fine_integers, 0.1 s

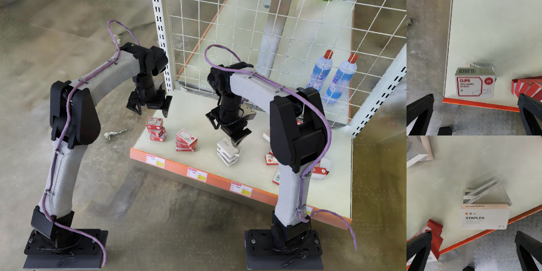R 313 -157 114, -3 1 -100, -78 -62 2, 90. L 411 97 111, 2 -2 -100, -14 -99 2, 90. Camera -196 -80 789, 60 0 -80, 0 -100 0
31316,-15711,11402,28260,-13652,-535,8960,41089,9660,11091,31109,-2136,344,8960

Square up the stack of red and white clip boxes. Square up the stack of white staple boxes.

30491,-16244,11120,27793,-13442,-815,8960,40939,9973,10838,31269,-2025,20,8960
